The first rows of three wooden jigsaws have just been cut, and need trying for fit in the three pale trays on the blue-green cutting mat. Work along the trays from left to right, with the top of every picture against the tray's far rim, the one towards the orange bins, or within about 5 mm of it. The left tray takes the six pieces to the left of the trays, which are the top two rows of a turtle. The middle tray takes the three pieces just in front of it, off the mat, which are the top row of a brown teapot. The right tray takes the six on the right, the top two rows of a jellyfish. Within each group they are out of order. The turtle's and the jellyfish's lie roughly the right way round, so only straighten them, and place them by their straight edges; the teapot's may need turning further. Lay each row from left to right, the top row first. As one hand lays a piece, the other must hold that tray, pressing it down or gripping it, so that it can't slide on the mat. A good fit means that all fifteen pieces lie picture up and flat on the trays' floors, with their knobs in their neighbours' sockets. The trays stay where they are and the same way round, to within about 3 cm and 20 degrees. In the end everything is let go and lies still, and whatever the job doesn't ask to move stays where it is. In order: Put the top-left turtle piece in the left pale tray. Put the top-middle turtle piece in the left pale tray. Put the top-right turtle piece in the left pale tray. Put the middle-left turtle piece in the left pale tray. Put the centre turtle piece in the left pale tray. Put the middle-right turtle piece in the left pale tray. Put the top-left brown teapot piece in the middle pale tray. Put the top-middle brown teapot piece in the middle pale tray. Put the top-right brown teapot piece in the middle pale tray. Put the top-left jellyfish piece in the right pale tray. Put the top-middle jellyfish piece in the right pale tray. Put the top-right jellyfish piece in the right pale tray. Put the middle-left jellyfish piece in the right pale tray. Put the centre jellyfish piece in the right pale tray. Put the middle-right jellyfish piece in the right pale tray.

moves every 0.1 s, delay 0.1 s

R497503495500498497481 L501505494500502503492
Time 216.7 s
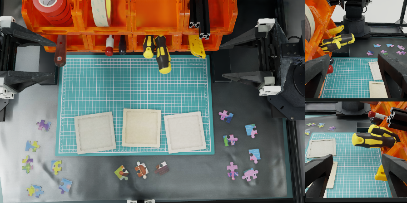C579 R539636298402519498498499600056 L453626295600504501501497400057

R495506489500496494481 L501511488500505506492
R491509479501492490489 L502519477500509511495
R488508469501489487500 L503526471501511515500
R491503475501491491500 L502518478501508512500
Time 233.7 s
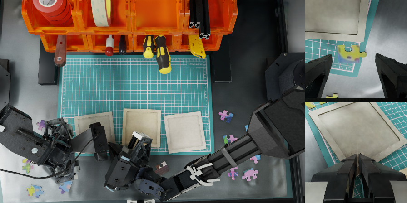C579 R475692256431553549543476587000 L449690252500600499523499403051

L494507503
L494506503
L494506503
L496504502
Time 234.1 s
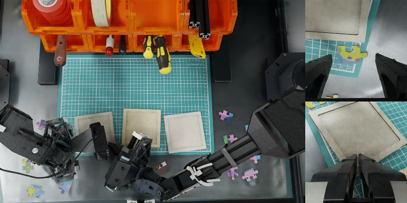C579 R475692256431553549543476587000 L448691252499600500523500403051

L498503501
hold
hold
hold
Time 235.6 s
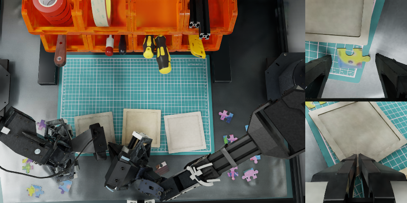C579 R475692256431553549543476587000 L447695252498600500523501403051

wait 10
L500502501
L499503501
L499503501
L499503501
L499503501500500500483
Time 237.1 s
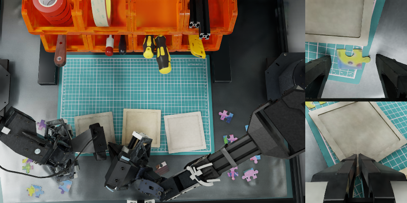C579 R475692256431553549543476587000 L447695252498600500523500403051

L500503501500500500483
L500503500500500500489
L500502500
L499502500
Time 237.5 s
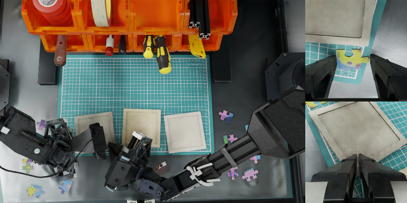C579 R475692256431553549543476587000 L447695253499600500522500403038

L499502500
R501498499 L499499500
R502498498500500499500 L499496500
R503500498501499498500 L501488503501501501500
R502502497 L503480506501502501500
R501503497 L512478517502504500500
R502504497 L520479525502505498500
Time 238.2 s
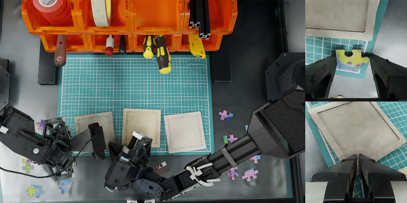C579 R475692256432554549542474587000 L446693254496600502519503402038

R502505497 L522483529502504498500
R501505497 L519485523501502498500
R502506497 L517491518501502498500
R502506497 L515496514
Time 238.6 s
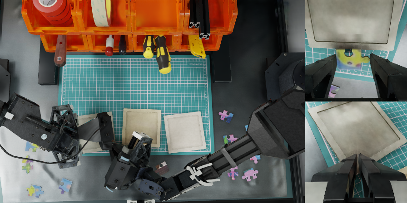C579 R475693256432554549542474587000 L451690263495600505515506401038

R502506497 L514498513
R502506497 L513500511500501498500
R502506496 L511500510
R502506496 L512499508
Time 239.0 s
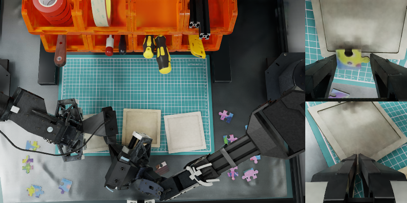C579 R475694256432554549542474587000 L453692266496600506513506401038

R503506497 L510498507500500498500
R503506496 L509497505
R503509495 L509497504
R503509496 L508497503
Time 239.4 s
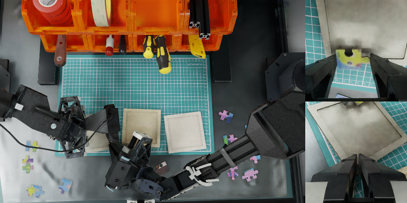C579 R475695256432554549542474587000 L454692268496600506513506401038

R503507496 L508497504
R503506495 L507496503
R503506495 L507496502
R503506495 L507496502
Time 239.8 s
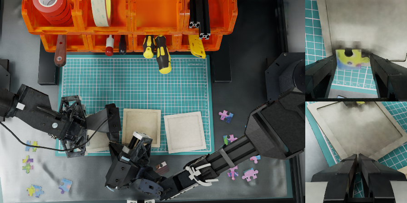C579 R475695256432554549542474587000 L454693268496600506513506401038

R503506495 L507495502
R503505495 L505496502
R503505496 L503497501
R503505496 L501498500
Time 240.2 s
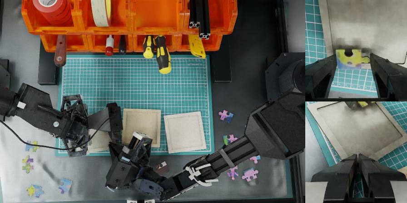C579 R475695256431553550542474587000 L456692268497600506513506401038

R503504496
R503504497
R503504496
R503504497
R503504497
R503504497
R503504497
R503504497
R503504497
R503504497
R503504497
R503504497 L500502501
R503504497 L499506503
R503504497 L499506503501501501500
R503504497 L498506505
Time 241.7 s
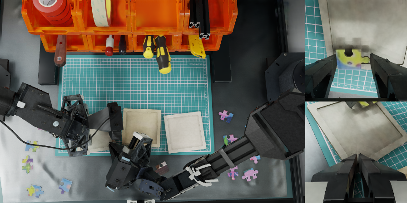C579 R475695256431553550543474587000 L457692268499600505513505401038

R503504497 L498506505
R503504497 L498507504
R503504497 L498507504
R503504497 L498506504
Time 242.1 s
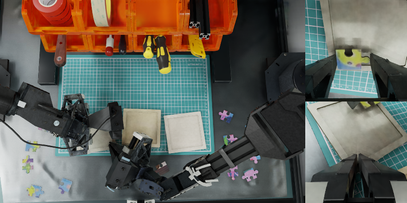C579 R475695256431553550543474587000 L457692269498600506513506401038

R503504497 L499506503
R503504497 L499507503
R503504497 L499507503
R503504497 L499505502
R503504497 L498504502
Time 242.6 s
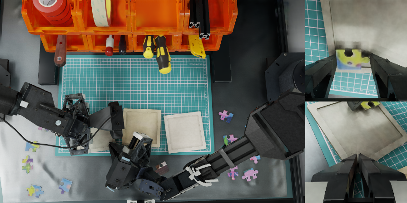C579 R475695256431553550543474587000 L457693269498600506513506401038

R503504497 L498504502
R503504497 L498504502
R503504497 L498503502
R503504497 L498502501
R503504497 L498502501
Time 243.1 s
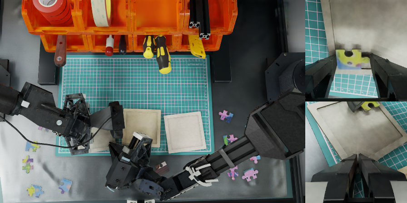C579 R475695256431553550543474587000 L457694270497600506513506401038

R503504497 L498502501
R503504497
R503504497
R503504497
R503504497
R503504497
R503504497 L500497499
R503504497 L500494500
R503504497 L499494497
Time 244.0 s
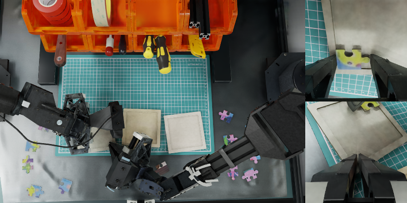C579 R475695256431553550543474587000 L456694270496600507512507401038

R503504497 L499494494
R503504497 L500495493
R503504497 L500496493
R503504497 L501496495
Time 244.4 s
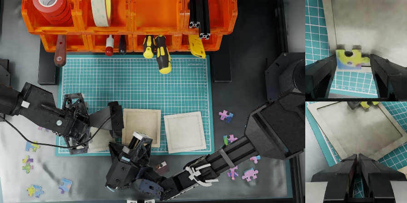C579 R475695256431553550543474587000 L455694270496600507512507401038

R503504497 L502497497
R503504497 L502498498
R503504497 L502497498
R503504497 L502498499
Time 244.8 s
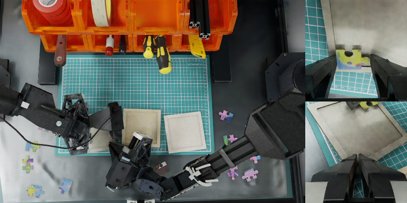C579 R475695256431553550543474587000 L456694270496600507512507401038

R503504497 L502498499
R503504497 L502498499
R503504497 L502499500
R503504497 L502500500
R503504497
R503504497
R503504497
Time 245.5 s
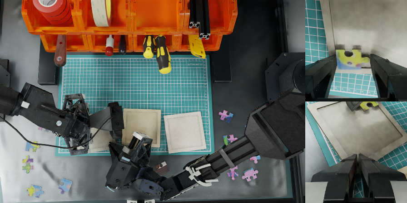C579 R475695256431553550543474587000 L456694270497600506512507401038

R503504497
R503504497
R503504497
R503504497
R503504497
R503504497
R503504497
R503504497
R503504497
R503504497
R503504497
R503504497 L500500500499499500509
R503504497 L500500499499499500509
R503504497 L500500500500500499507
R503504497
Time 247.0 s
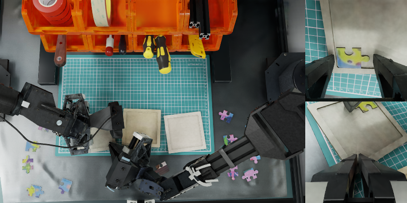C579 R475695256431553550543474587000 L456694269497600506513506401046

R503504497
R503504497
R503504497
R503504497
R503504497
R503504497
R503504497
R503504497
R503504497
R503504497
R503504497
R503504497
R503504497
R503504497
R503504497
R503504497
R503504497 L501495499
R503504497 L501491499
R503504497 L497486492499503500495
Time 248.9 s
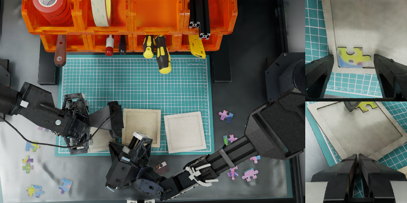C579 R475695256431553550543474587000 L456693270497600506513507401047

R503504497 L493483484498507500495
R503504497 L486486473498508500500
R503504497 L480491468498508500500
R503504497 L477495467498508500500
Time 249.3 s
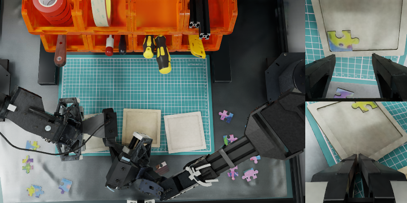C579 R475695256431553550543474587000 L452688263498600505505505400043

R503504497 L475499468499507501500
R503504497 L475501467499506501500
R503504497 L475502468499506501500
R503504497 L475503468499507501500
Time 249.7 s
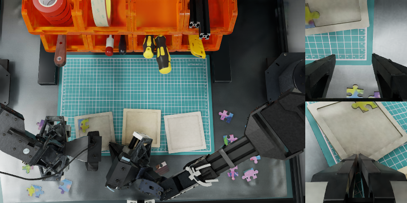C579 R475695256431553550543474587000 L443688251498600504497504400042

R503504497 L475504468499507500500
R503504497 L476505468499507500500
R503504497 L475506468499507500500
R503504497 L476508469499506501500
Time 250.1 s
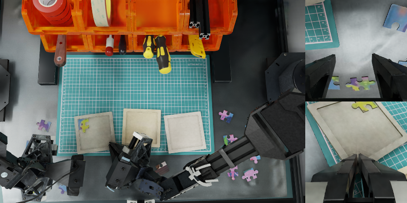C579 R475695256431553550543474587000 L435688240499600503488502401042

R503504497 L478509471499506501500
R503504497 L485507480500504501500
R503504497 L489507482499503501500
R503504497 L491507483499503501500
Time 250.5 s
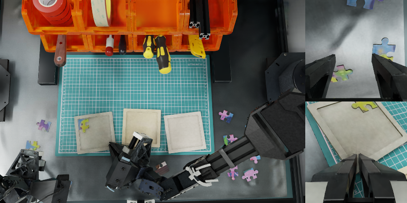C579 R475695256431553550543474587000 L428690233498600502483502402042

R503504497 L492508483
R503504497 L493507485500503500500
R503504497 L495506488
R503504497 L496505489
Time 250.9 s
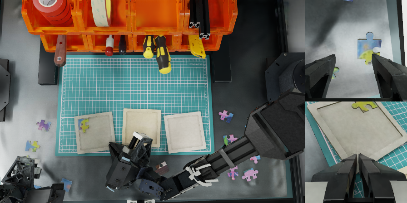C579 R475695256431553550543474587000 L425692229498600502480501402042

R503504497 L497505490499502500500
R503504497 L497505491
R503504497 L497505490
R503504497 L497505491
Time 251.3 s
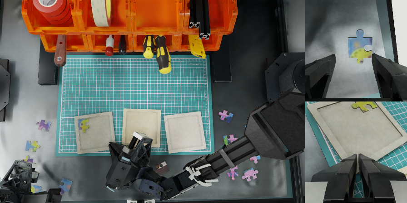C579 R475695256431553550543474587000 L423693226498600501478501402042

R503504497 L499503493
R503504497 L501502495
R503504497 L502502497
R503504497 L501503498
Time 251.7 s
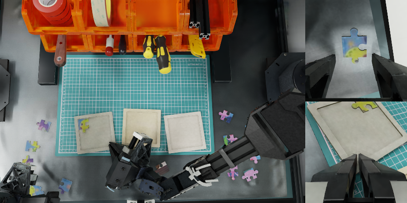C579 R475695256431553550543474587000 L423693225499600501478501403042

R503504497 L501502497
R503504497 L502501497
R503504497 L501501498
R503504497
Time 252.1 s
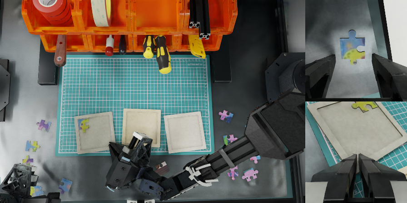C579 R475695256431553550543474587000 L423694225498600501478500402042

R503504497
R503504497
R503504497
R503504497
R503504497
R503504497
R503504497 L501501501
R503504497 L502502502500499500500
R503504497 L502504503
R503504497 L501506502
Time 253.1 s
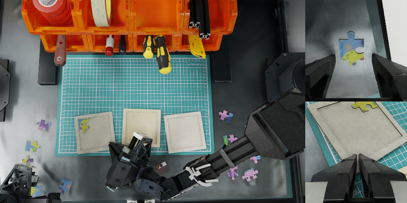C579 R475695256431553550543474587000 L423694224498600500478500402042

R503504497 L501507503
R503504497 L500507504
R503504497 L499505505
R503504497 L499505506
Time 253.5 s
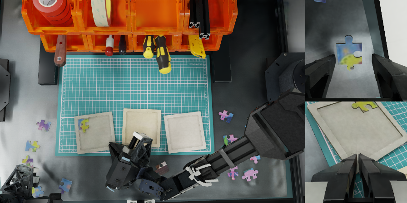C579 R475695256431553550543474587000 L424696224499600500478499402042

R503504497 L499504506
R503504497 L499504507
R503504497 L499504506
R503504497 L499503506
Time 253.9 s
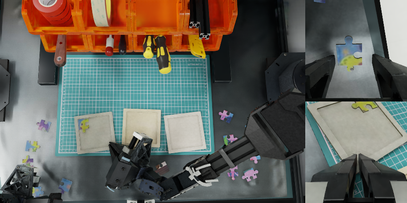C579 R475695256431553550543474587000 L423696224499600500478499402042

R503504497 L499503506502499501482
R503504497 L499503506502499501482
R503504497 L498503505501499501489
R503504497 L498503504
